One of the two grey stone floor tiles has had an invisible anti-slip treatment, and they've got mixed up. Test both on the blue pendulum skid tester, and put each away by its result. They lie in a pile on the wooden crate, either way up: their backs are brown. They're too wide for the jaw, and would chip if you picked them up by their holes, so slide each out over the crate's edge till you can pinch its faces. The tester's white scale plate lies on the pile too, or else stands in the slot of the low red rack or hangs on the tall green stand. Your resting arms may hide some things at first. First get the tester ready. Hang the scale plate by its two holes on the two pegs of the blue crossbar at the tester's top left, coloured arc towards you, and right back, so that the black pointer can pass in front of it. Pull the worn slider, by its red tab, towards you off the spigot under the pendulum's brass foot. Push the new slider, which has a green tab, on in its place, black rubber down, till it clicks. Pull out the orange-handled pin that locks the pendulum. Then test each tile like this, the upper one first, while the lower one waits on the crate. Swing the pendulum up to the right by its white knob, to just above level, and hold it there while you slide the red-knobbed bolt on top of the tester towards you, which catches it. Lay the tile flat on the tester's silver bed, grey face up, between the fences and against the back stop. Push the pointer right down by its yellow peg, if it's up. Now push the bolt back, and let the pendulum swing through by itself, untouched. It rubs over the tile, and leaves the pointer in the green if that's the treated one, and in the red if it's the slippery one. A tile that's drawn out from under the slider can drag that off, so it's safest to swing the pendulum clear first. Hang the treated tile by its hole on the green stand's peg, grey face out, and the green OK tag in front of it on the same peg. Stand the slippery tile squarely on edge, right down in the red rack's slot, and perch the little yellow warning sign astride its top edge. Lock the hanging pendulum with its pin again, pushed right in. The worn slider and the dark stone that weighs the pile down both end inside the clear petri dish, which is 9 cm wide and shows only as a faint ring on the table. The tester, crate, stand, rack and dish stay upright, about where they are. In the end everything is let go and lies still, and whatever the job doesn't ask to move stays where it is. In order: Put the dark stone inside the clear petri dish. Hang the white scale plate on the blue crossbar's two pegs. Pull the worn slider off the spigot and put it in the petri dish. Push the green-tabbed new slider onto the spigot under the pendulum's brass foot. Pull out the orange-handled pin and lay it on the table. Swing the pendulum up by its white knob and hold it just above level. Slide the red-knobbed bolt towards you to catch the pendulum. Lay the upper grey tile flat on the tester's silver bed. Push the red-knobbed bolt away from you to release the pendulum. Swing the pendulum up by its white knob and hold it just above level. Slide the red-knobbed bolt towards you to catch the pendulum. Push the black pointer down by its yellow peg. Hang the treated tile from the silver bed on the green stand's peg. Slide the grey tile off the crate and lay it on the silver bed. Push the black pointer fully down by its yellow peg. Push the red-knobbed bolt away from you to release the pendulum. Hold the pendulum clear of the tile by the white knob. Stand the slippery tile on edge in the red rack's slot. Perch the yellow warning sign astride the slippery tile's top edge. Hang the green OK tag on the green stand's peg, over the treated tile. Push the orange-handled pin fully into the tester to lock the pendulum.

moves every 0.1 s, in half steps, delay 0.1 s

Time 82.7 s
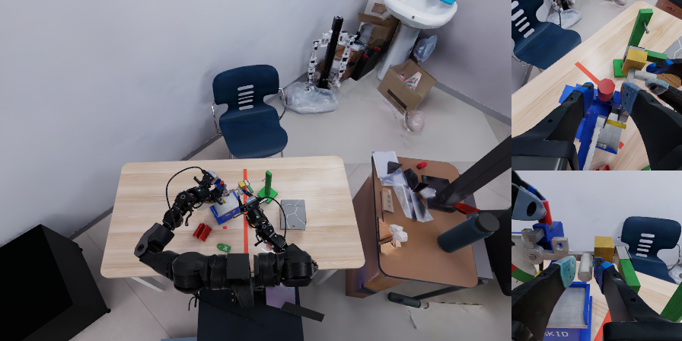C561 R479787387449498586586499551025e543779303 L464778391561550562571501430028e406755312

R505518502494502497500
R505518502494502497500
R507518501494502497500
R518518479494502497500
R531518457494502497500
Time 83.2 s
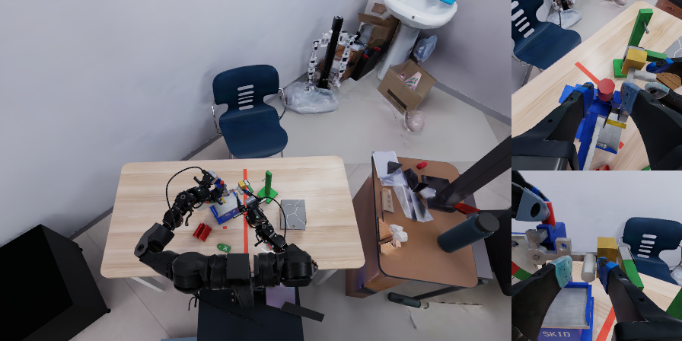C561 R480784385449495586586499551026e545779301 L464778391561550562571501430028e406755312

R545532436499508482500
R553546427502514467500
R559548421504516459500
R563556417506518453500
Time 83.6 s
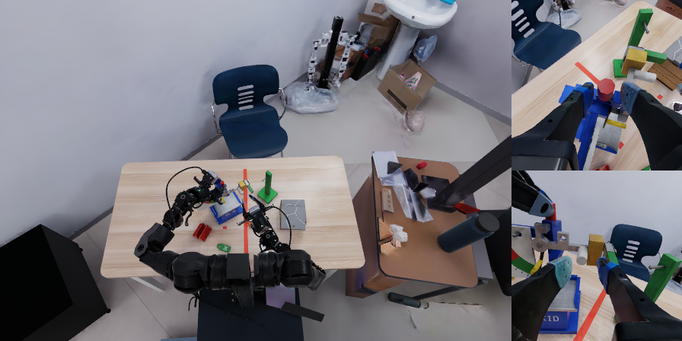C561 R491785374457493590588475540026e552776292 L464778391561550562571501430028e406755312

R573564418504518450506
R578570418501518449506e529466417
R587572422501516449505e522464417
R596576426500520450500
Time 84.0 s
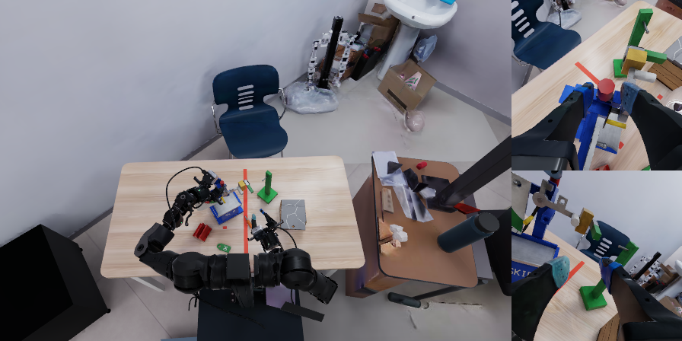C561 R502791361464495593581448528031e558771281 L464778391561550562571501430028e406755312

R598574434500518447500
R598576438500516447500
R600574449500514447500
R603574454500518447500
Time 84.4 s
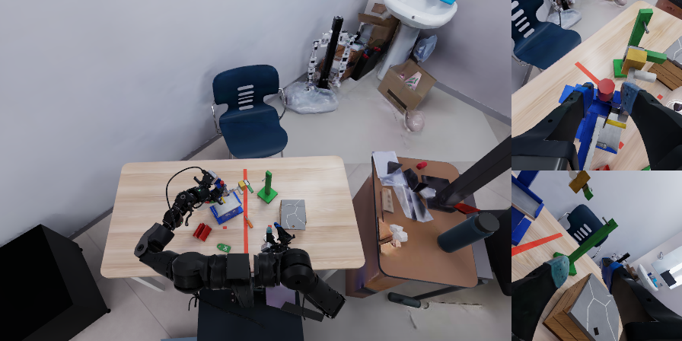C561 R518800351470497595559421516032e557767270 L464778391561550562571501430028e406755312

R598568466502516446500e447502447
R597566473501516449500
R595562490503516448500
R590560498504516450500e418540505
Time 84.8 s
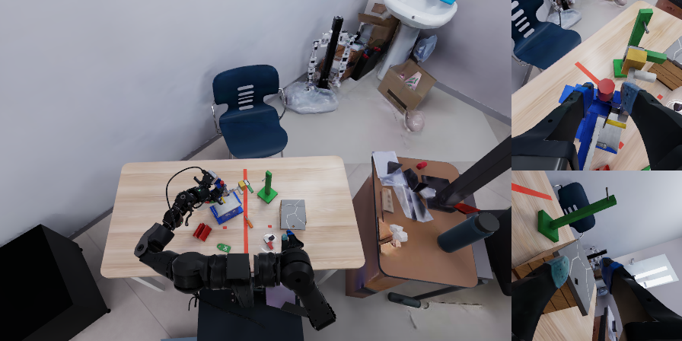C561 R532809348473499596527404507032e546770265 L464778391561550562571501430028e406755312

R583548513507516455500
R581542521508516457500
R559524515504514475500
R541514504501516493500
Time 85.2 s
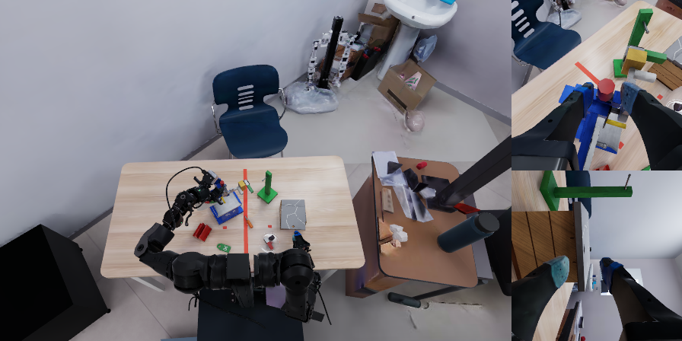C561 R543815352476499597499400499032e531777270 L464778391561550562571501430028e406755312

R522512495497510499500
R514510492497508502500
R514508492497508502500
R514508492496506500500
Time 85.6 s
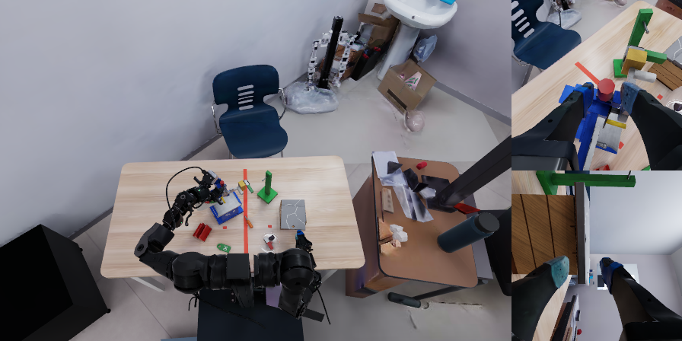C561 R543816352477499597500400499032e528779273 L464778391561550562571501430028e406755312

R514508492496506500500
R510506494
R506504494
R504504495
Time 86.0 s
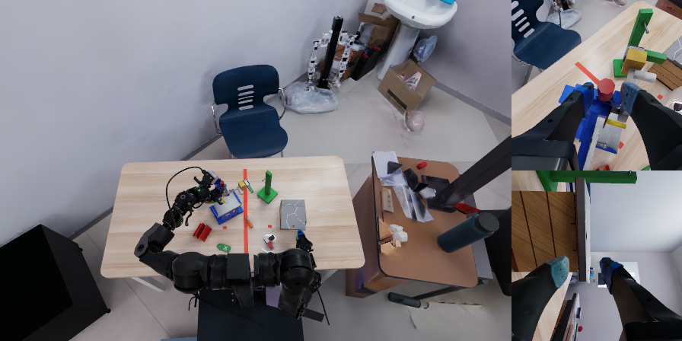C561 R544816352479500598500400499032e528779273 L464778391561550562571501430028e406755312

R503502496
hold
hold
hold
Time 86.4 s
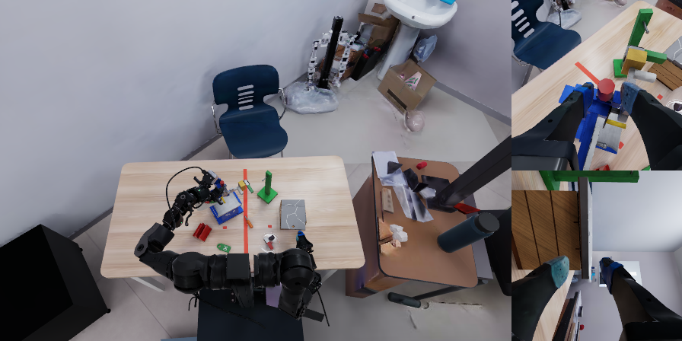C561 R544817351480500598500400500032e528779273 L464778391561550562571501430028e406755312

hold
R497500515
R493502533501502497500
R490498544
R491494549
R492496530503500501468e517502509
